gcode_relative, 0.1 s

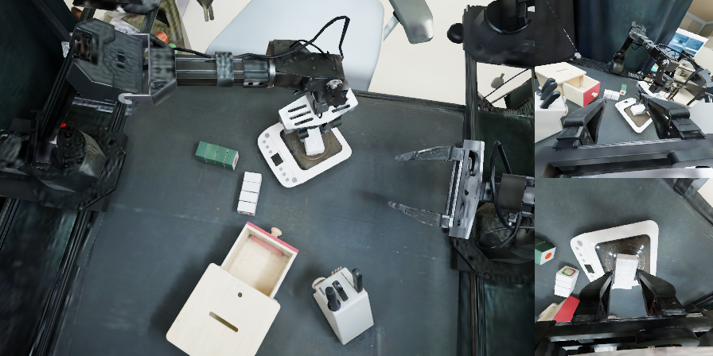R -143 43 73, 0 -1 -100, -50 87 -1, 39. L -9 180 227, -2 -100 -9, -94 -1 35, 65. Camera 178 -6 745, -29 -4 -96, -16 99 0

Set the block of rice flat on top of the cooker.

T1 G91 G1 X-0.9 Y-0.5 Z-1.9 A0.0 B0.0 C0.0 S27.8
